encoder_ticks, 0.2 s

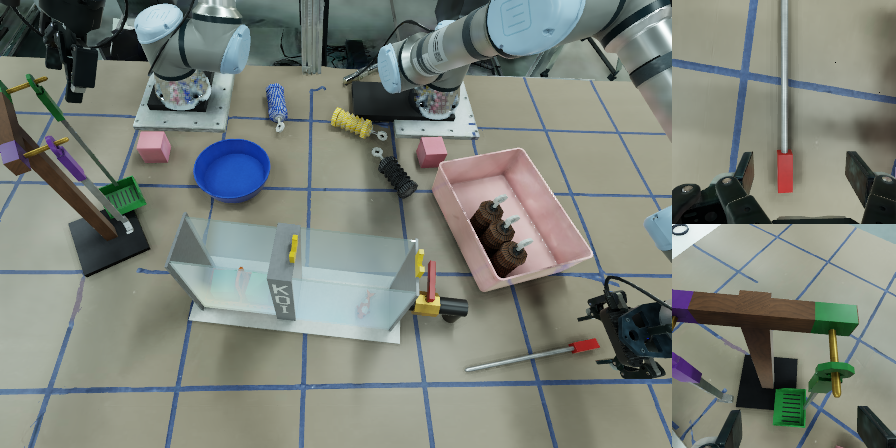R joints 82 -120 121 -116 -114 39, 373 -400 362, 30 -46 -84, -80 -60 4, 87. L joints -66 -133 -63 -80 88 -256, 728 541 114, -9 -7 -99, -98 -18 10, 74. Camera 874 6 796, -50 7 -87, 2 100 7
2978,688,3429,731,750,2496,87,1294,538,1328,1136,3051,-870,74

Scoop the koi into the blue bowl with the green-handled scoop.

2962,642,3481,685,709,2550,87,1294,538,1328,1137,3051,-870,74
